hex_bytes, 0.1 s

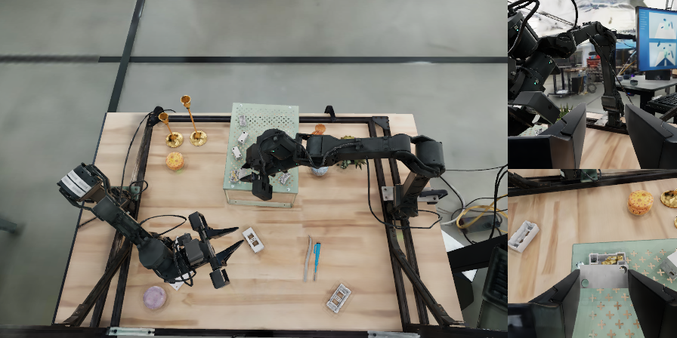R -33 824 368, -77 64 2, 8 7 99, 35. L -48 744 164, 90 -18 40, 41 4 -91, 30. Camera 1022, -1 91 42, 100 1 0

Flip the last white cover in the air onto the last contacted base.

7FC8088117F47EE7D7FFF8008008008008008009FC
